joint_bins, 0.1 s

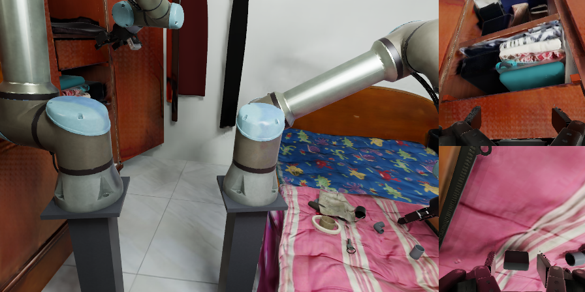R joints -20 -34 89 -125 -62 -125, 39 -847 33, 54 13 -83, -19 98 3, 55. L joints 64 -84 107 -126 -36 -74, 633 290 508, 46 68 -57, -83 56 0, 88. Camera -568 8 591, 90 -19 -40, -17 -98 8

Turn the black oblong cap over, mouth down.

128 129 127 129 128 128 41 128 128 128 128 128 128 254
